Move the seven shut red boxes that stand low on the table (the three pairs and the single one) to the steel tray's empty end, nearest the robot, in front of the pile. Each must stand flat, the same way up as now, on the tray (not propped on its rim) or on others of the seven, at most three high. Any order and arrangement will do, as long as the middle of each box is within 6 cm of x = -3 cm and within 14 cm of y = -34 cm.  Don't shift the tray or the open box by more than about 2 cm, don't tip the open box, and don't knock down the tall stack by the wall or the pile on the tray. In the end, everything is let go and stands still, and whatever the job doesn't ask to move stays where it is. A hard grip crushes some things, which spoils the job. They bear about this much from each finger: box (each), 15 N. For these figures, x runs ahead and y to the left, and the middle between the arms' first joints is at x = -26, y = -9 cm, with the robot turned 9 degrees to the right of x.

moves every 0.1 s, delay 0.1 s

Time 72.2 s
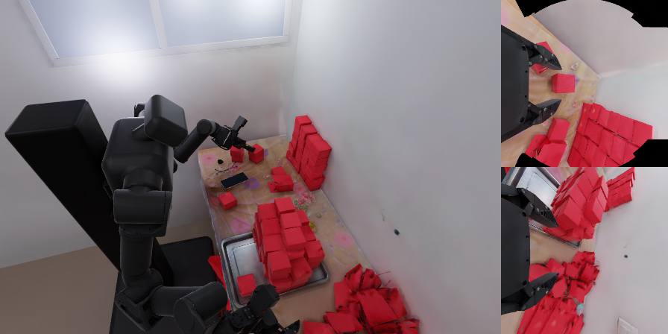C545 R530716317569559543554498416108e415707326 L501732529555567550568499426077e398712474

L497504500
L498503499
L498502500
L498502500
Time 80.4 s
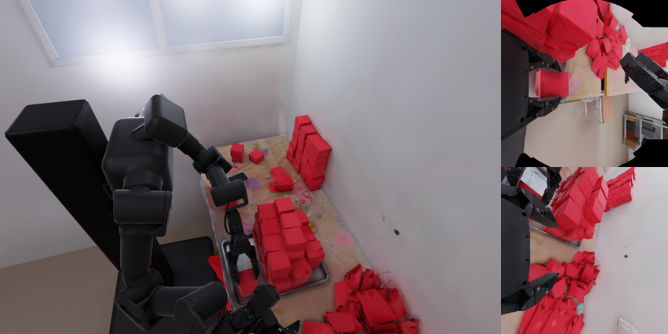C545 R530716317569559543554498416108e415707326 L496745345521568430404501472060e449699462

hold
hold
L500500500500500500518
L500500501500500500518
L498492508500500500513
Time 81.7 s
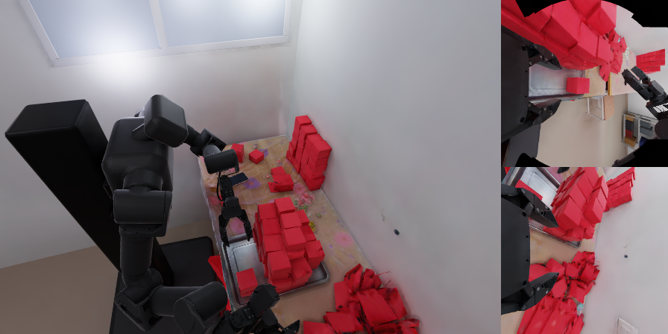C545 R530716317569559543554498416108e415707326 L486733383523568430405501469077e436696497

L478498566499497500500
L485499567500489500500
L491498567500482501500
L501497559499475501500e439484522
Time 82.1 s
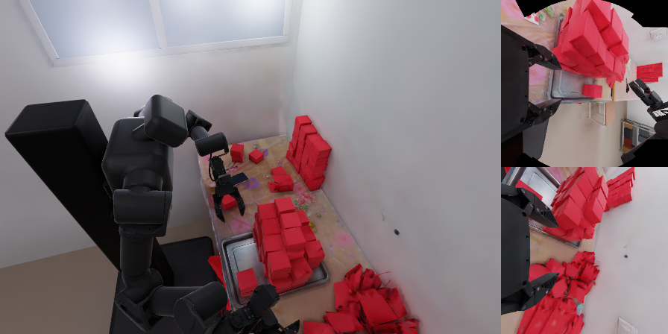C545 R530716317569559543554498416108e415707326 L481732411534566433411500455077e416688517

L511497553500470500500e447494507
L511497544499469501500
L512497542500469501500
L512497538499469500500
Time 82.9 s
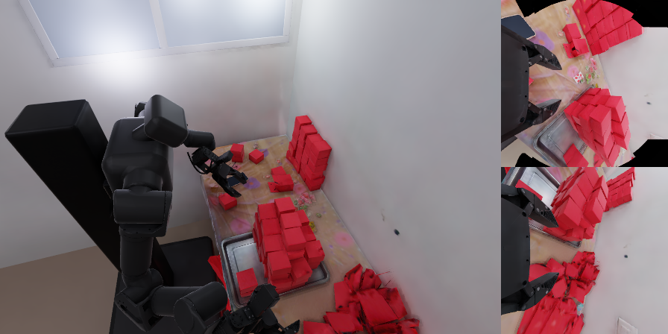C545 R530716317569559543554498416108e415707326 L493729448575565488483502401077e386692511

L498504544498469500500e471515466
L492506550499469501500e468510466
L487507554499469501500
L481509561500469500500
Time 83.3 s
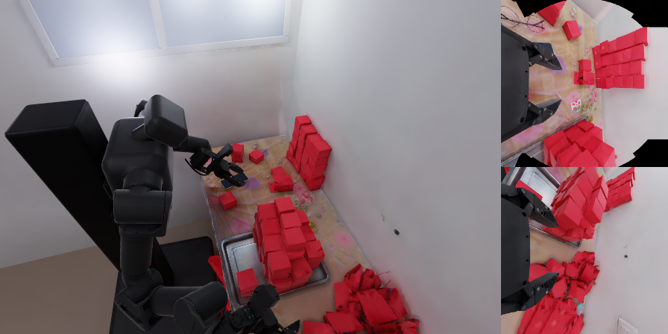C545 R530716317569559543554498416108e415707326 L492730469573565522529500404077e376697499

L476511564500469500500
L474512564500469501500
L475511564500469501500e485508458
L480509562500469500500e500516454
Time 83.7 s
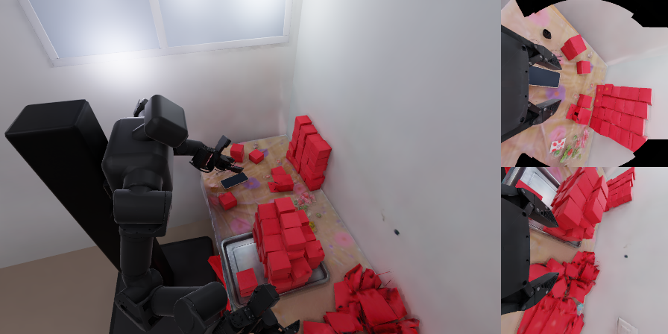C545 R530716317569559543554498416108e415707326 L483734496556564552568500427077e369699487

L484507559500468500500
L493503553501469500500
L499501547501471499500
L502499537500476498500
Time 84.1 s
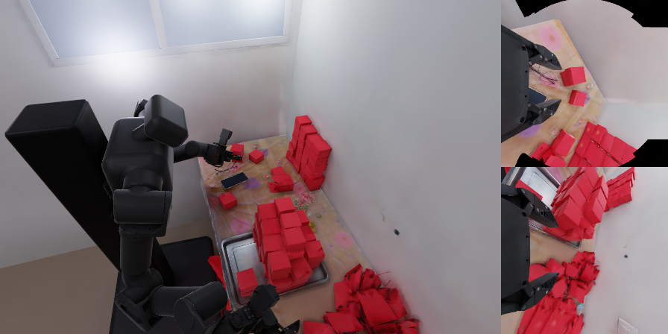C545 R530716317569559543554498416108e415707326 L478736518526564572594501465077e377706473

L502499531500480499500
L502499522500485499500
L502500515500490500500
L500500508500495500500
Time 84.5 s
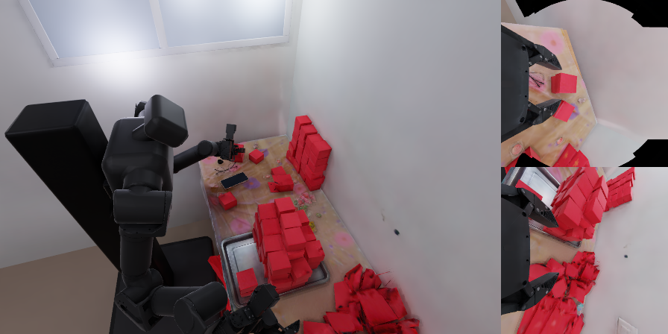C545 R530716317569559543554498416108e415707326 L479736528510564576599500487077e389711466

L500500503
hold
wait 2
L500505507500504500510
L500511513500507500510
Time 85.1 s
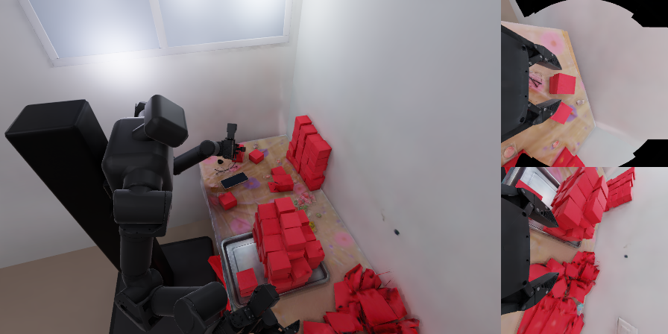C545 R530716317569559543554498416108e415707326 L480737529512564576599499485079e390711466

L497519521501507501508
L499524524501507502500e484493529
L499522522500503502500e490494528
L500518519
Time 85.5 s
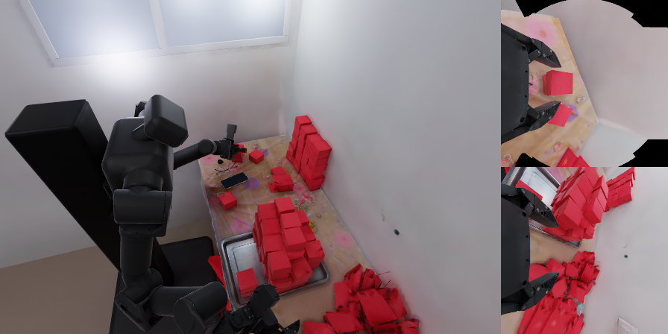C545 R530716317569559543554498416108e415707326 L480745538517564575597500477087e386710473

L502514513
L502509511
L501504506e498498510
L500500502e497497509
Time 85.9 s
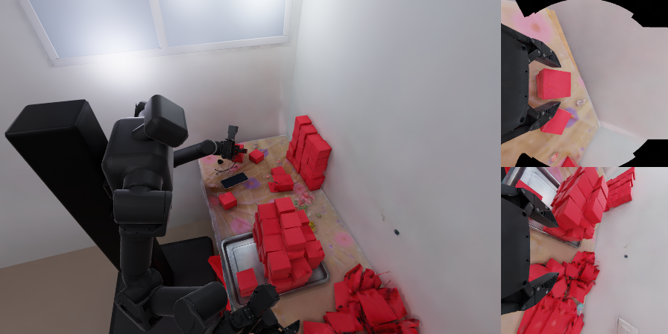C545 R530716317569559543554498416108e415707326 L481749542517564575597500478087e386709477

hold
L499502499
L498501500
hold
hold
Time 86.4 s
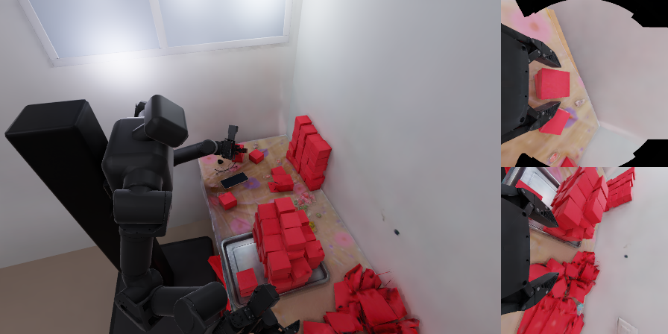C545 R530716317569559543554498416108e415707326 L481749542517564575597500477087e386709479

hold
hold
L500500500500501500473
L500500500500501500473
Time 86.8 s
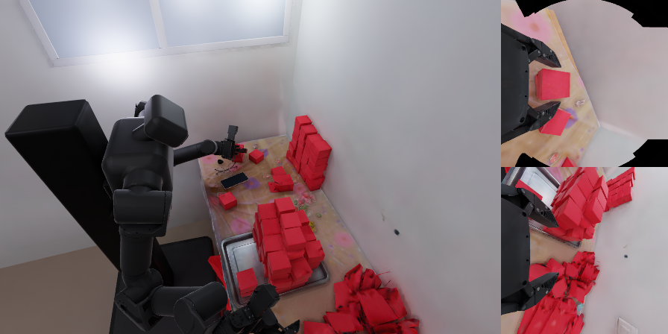C545 R530716317569559543554498416108e415707326 L480749542517564575597500477075e386709479

L501500500500500500479
L501500500500500500492
hold
hold
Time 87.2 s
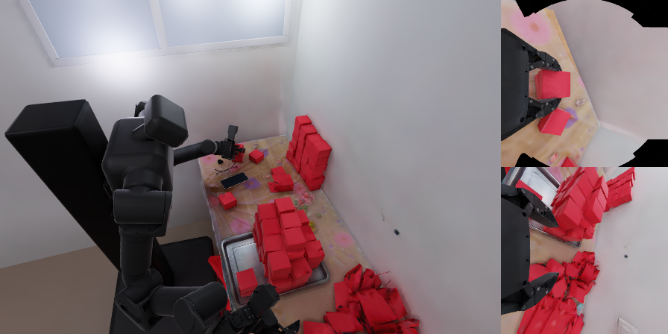C545 R530716317569559543554498416108e415707326 L481749542518564575597500477061e386709479

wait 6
L500490497500501500495
L500480493500501500495
L500475480501509499494
L500478467501518499494
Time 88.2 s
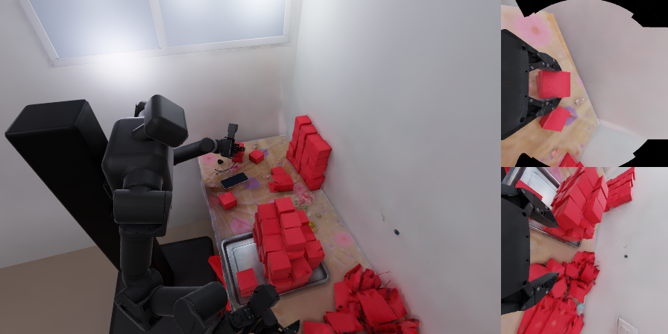C545 R530716317569559543554498416108e415707326 L481742538522564574596500472059e382707480

L501490451500525501495
L503498442500530501495
L507502434500531501507
L509501432500530501500
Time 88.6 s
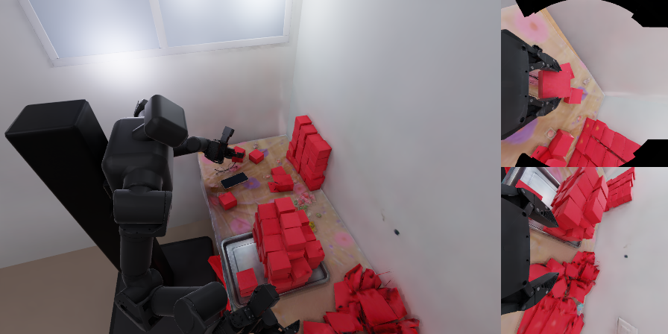C545 R530716317569559543554498416108e415707326 L484740516550563559577500436059e370700485

L515500430499529501500
L516499432500527501500e500496510
L517498431500528500500e505499510
L517496431499529500500
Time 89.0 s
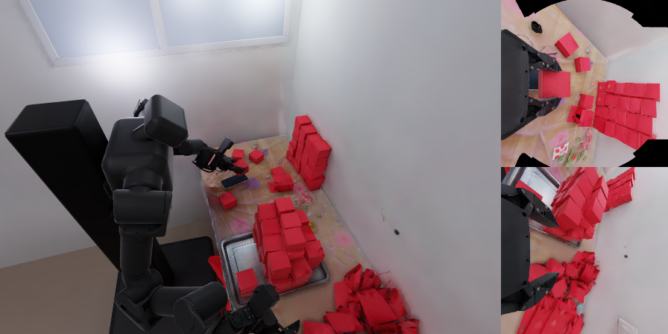C545 R530716317569559543554498416108e415707326 L490740487569564534544500410059e368696492

L512497435500530500500
L508497437500531499500
L501500442500532499500
L497501447500532499500
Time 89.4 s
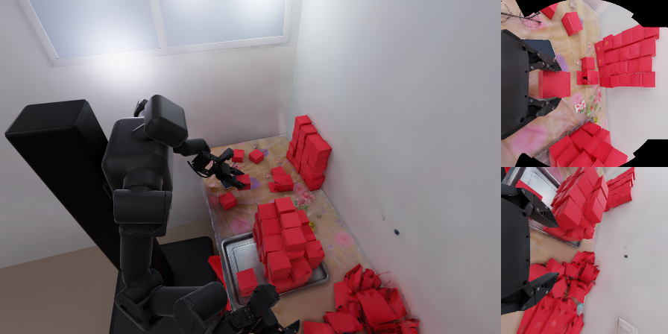C545 R530716317569559543554498416108e415707326 L493739460577564499499499400059e374693503

L492502453501531500500e518487529
L490503456501531500500e521487526
L488503458500531500500
L486504460501531500500
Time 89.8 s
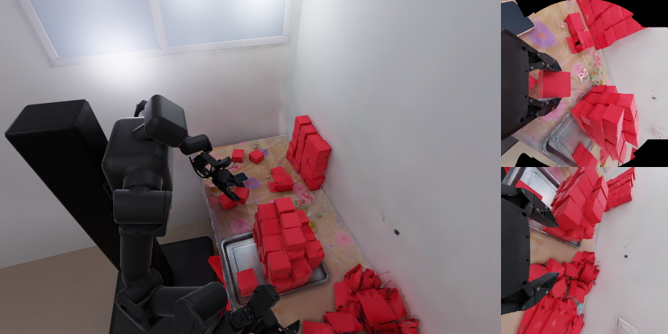C545 R530716317569559543554498416108e415707326 L488741440568564464454499411059e382688514

L486505459501530499500
L485506458500530499500
L484507453500531500500
L486508449500531500500
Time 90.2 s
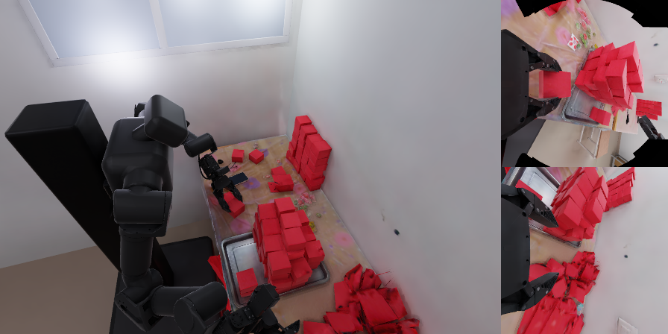C545 R530716317569559543554498416108e415707326 L481744422545564438419500441059e396687518

L495507440500526499500
L503507435500521499500
L511505431499513500500e544536452
L518506434500506499500e538533445
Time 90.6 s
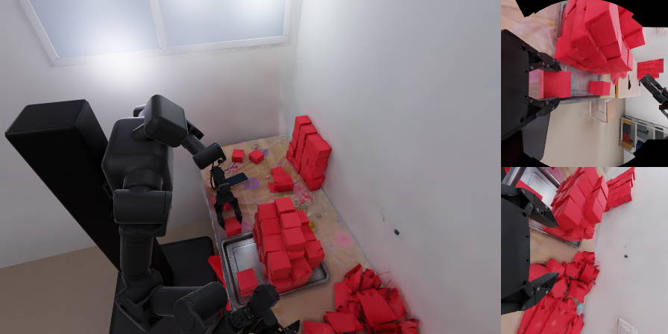C545 R530716317569559543554498416108e415707326 L482748397525565428405501468059e413697506

L516505435499503500500
L516506440
L515509450500502500500
L512511457
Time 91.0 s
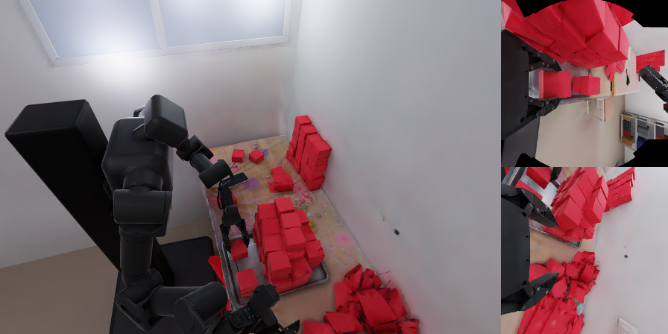C545 R530716317569559543554498416108e415707326 L488750372522564426404500471059e425706486

L509518471
L505521480
L502520492
L501513495
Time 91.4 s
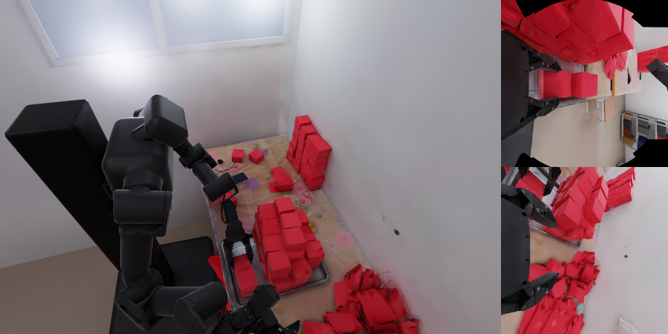C545 R530716317569559543554498416108e415707326 L491758364522564427404500472059e429708477

L500507498
L499502499
hold
hold
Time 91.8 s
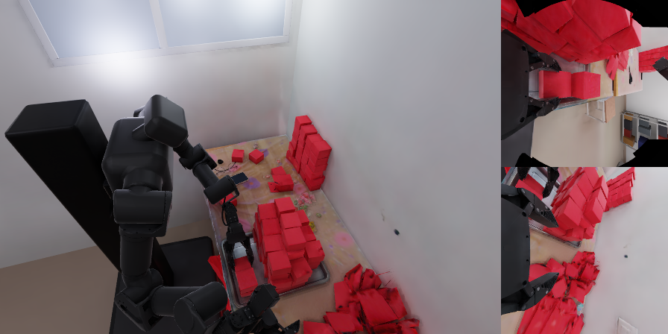C545 R530716317569559543554498416108e415707326 L491759363522564427404500471059e429708477

L499500499500500500519
L499500499500500500519
L497493507500500500515
L495486514500500500506
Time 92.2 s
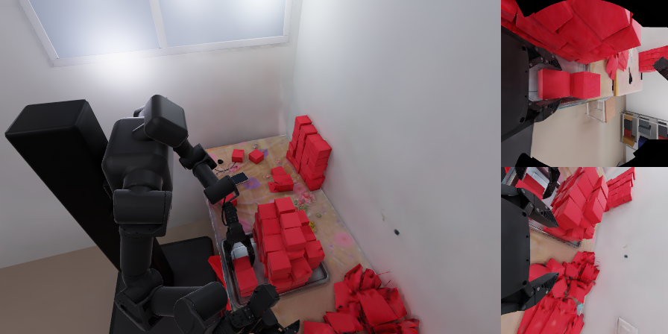C545 R530716317569559543554498416108e415707326 L490759364522564427404500472076e428707479

L491477529
L487471540
L485478553
L482485560500498500500
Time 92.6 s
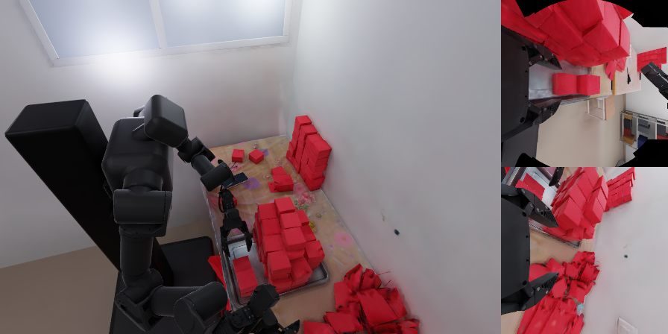C545 R530716317569559543554498416108e415707326 L486749380522564426404500472077e422704492

L481492565501496501500
L481493563500496500500
L491494565500489500500
L498495567501483501500
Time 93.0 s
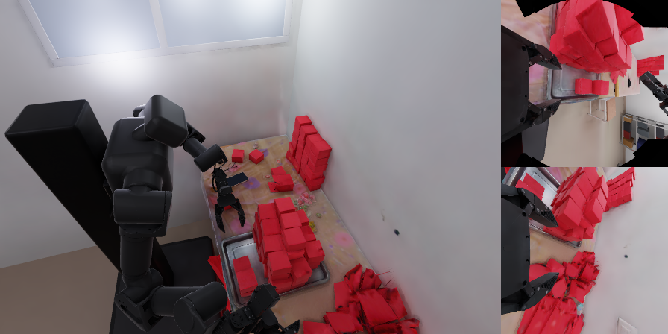C545 R530716317569559543554498416108e415707326 L481746410531565431409500459077e405694511

L509494564501476501500
L517494562501471500500e453489502
L519495557501470501500e456500489
L519496553500469502500
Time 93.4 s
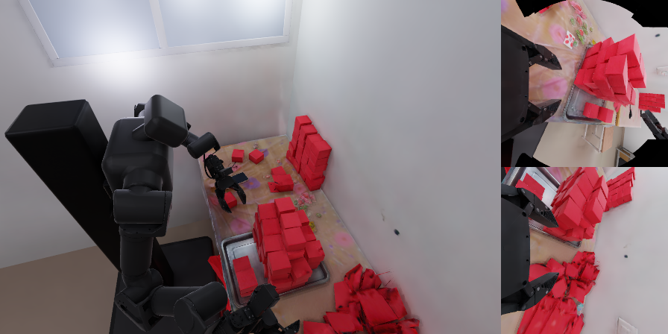C545 R530716317569559543554498416108e415707326 L487744433553566447429501429077e390690514

L520496552500469500500
L518497554500470500500
L513500558499470501500
L512500564499469501500
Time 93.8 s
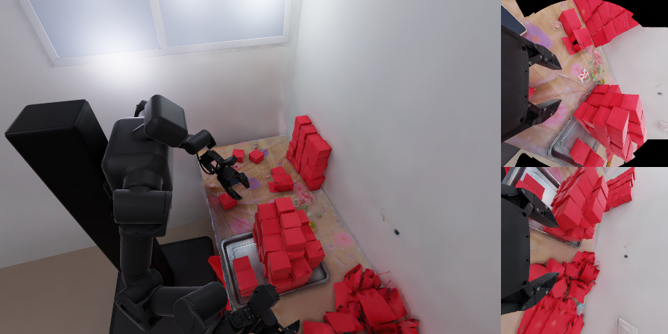C545 R530716317569559543554498416108e415707326 L496742455571566476467501405077e378694504

L506503567500471501500
L502504569500473501500
L497506569500475501500e491511466
L497506570500476501500e498512467
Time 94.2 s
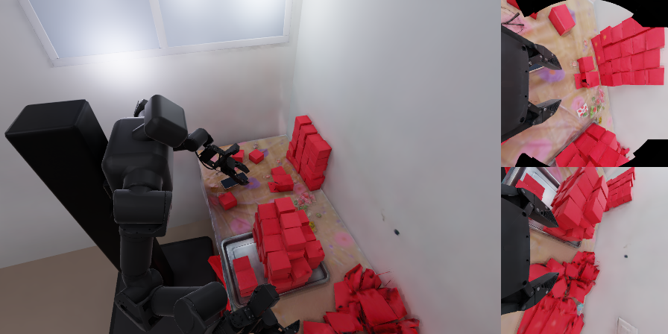C545 R530716317569559543554498416108e415707326 L498744483575566505507501400077e373699490

L498506569499475501500
L501503570500474500500
L505500566500473500500
L509499562499472500500
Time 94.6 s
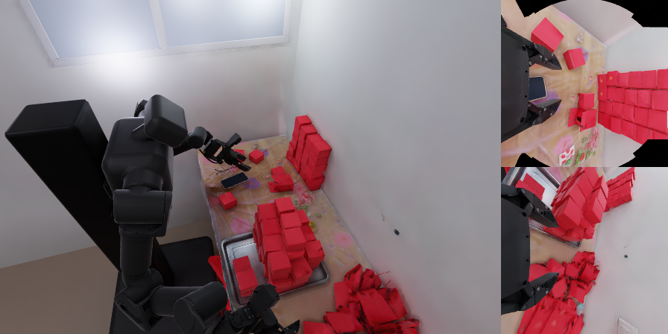C545 R530716317569559543554498416108e415707326 L497746512566568533543501410077e378705479

L513497550499477499500e540514491
L512497540499481499500e533508501
L508498529500487499500
L507498519500491499500
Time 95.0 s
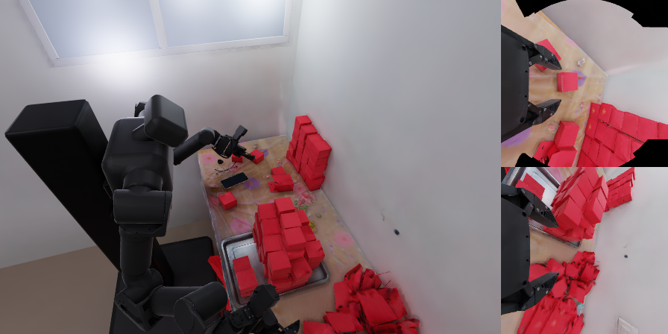C545 R530716317569559543554498416108e415707326 L501746529554568549567500426077e391710475

L504499510500495500500
L503498503e501499507
Le496498508
hold
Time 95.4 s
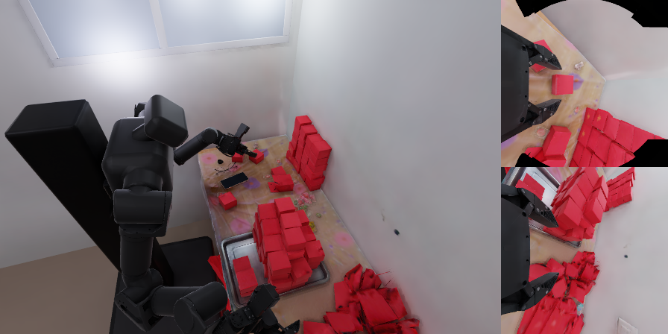C545 R530716317569559543554498416108e415707326 L502745531552568552570500429077e394711476

hold
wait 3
L504507503500500500510
L508513507500501500510
L513519511500501500508e502496521
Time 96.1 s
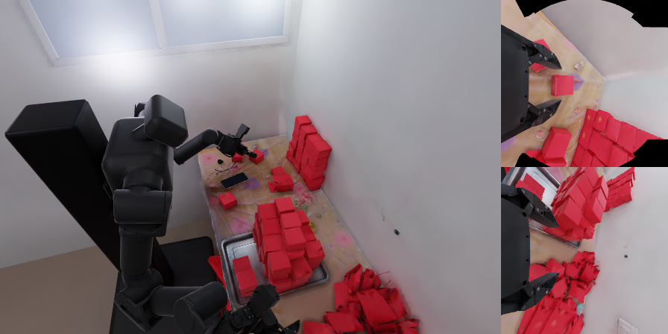C545 R530716317569559543554498416108e415707326 L503749532552568551570500428084e394710478

L517522514e505495524
L514521513
L513517510
L511511509
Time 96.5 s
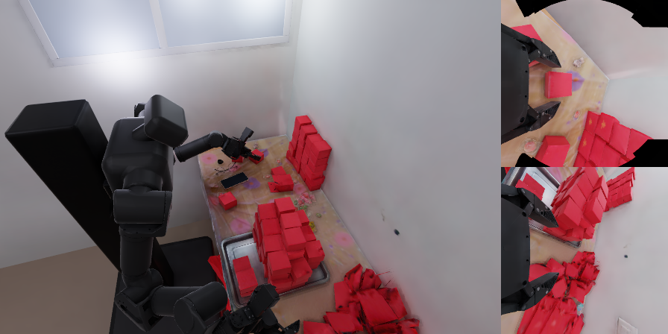C545 R530716317569559543554498416108e415707326 L509757537552568551570501428087e396709484

L508508507
L505503504e501497510
L503499502e499497508
L501499502
